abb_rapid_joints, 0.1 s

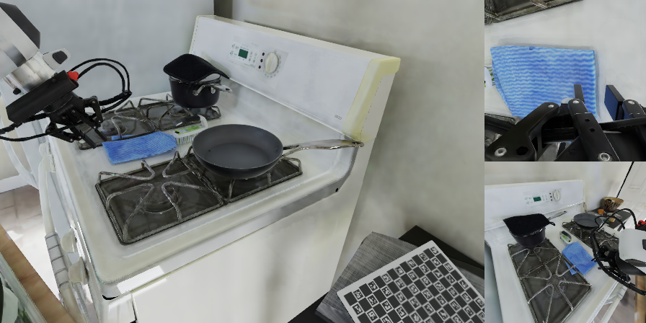R joints 3 -13 37 -161 -50 155 20, 345 212 58, 42 -22 -88, -79 38 -48, 29. Camera 67 -472 415, 66 53 -53, 65 -76 3
MoveAbsJ [3.4,-13.0,36.6,-160.9,-49.9,155.0,20.3], vmax, fine, tool0;
g_MoveTo 29.0;

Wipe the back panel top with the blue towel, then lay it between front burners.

MoveAbsJ [4.3,-14.4,33.1,-163.4,-47.4,158.9,14.9], vmax, fine, tool0;
g_MoveTo 29.7;
